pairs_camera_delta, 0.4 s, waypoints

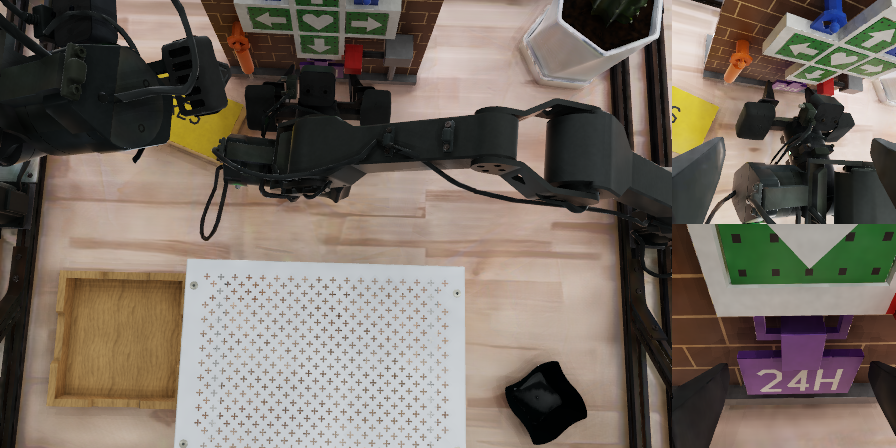R -20 -207 712, 4 -82 57, 100 5 -1, 74. L -137 -134 477, 41 -38 83, 89 -4 -46, 75. Camera 742, 0 -14 -99

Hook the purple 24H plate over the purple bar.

R: position x=-2 y=+33 z=-25 rotation rx=-0.7 ry=-0.8 rz=+0.0 grip=+1 | L: grip=+1
